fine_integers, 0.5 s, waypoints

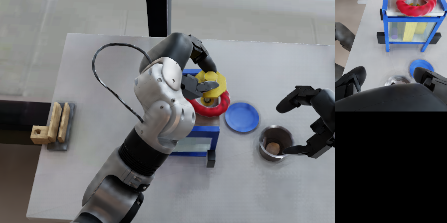R 329 -194 133, -1 75 -66, 100 1 -1, 70, tips -20 43 130, -22 123 124, -50 42 52. L 375 -58 220, -2 -66 -75, 100 0 -2, 19, tips -7 62 120, -3 91 122, 41 35 57. Camera 6 4 773, 49 1 -87, 1 -100 -1
32935,-19361,13302,-17101,-17215,-7635,6959,-2046,4263,13013,-2197,12341,12391,-4971,4195,5150,37520,-5829,21988,17980,18108,-7060,1877,-658,6230,11980,-276,9146,12245,4135,3485,5724

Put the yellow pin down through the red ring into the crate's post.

32891,-19356,13334,-17133,-17264,-7609,7499,-2024,4367,13024,-2196,12333,12392,-4971,4195,5149,37520,-5829,19788,18073,18053,-6842,0,-657,6230,11980,-272,9165,12251,4135,3485,5722
